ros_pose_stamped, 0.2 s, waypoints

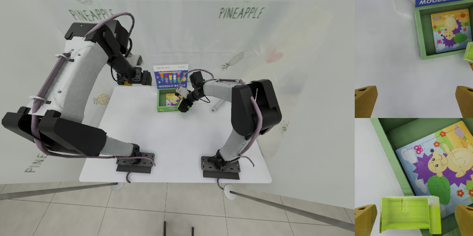R 347 -10 84, 19 55 -82, 95 -31 1, 83. L 304 201 277, 37 -7 -93, -3 -100 7, 82. Camera -72 -8 624, 49 3 -87, 6 -100 -1
right_pose: {position: {x: 0.3470, y: -0.0099, z: 0.0842}, orientation: {x: -0.771, y: -0.560, z: -0.249, w: 0.175}}
right_gripper: {position: 0.0833}
left_pose: {position: {x: 0.3045, y: 0.2009, z: 0.2767}, orientation: {x: 0.981, y: -0.010, z: 0.189, w: 0.036}}
left_gripper: {position: 0.0822}

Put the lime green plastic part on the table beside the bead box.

right_pose: {position: {x: 0.3411, y: -0.0131, z: 0.0743}, orientation: {x: -0.779, y: -0.553, z: -0.238, w: 0.176}}
right_gripper: {position: 0.0731}
left_pose: {position: {x: 0.3043, y: 0.2010, z: 0.2768}, orientation: {x: 0.981, y: -0.010, z: 0.189, w: 0.036}}
left_gripper: {position: 0.0817}
